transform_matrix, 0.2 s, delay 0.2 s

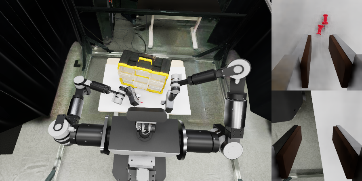R 281 -180 123, 1 1 -100, 99 -14 0, 31. L 361 43 50, 13 -36 -93, -94 -33 0, 17. Camera -146 35 1209, 46 2 -89, 6 -100 0
right matrix: 0.136 0.991 0.006 0.281 0.991 -0.136 0.013 -0.180 0.014 0.004 -1.000 0.123; gripper: 0.031
left matrix: 0.309 -0.942 0.128 0.361 -0.873 -0.334 -0.355 0.043 0.378 -0.002 -0.926 0.050; gripper: 0.017

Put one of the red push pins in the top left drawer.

right matrix: 0.085 0.996 0.005 0.280 0.996 -0.085 -0.003 -0.181 -0.003 0.005 -1.000 0.122; gripper: 0.030
left matrix: 0.309 -0.943 0.127 0.360 -0.873 -0.334 -0.356 0.043 0.378 -0.001 -0.926 0.050
